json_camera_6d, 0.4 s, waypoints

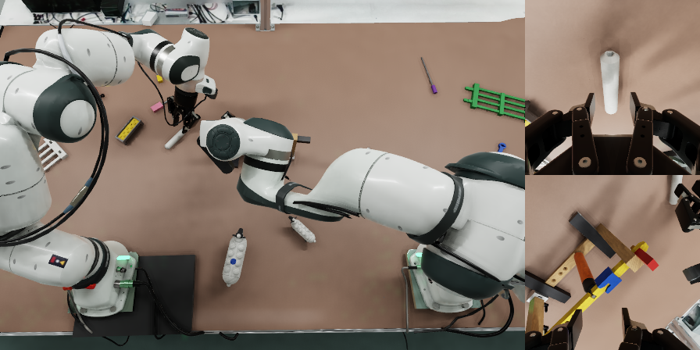R -53 -132 945, 7 -20 98, -66 -75 -10, 46. L -298 -174 1132, -32 66 68, 76 60 -23, 44. Camera 1055, 0 -34 -94
{"right": {"position": [-0.053, -0.132, 0.945], "rotation": [-0.750, 0.637, 0.178, -0.658, -0.745, -0.104], "gripper": 0.046}, "left": {"position": [-0.298, -0.174, 1.132], "rotation": [0.564, -0.446, 0.695, 0.763, 0.603, -0.232], "gripper": 0.044}}

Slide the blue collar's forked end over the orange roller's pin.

{"right": {"position": [-0.065, -0.144, 0.945], "rotation": [-0.965, 0.262, -0.001, -0.260, -0.959, 0.111], "gripper": 0.046}, "left": {"position": [-0.298, -0.174, 1.132], "rotation": [0.564, -0.445, 0.695, 0.763, 0.604, -0.233], "gripper": 0.044}}
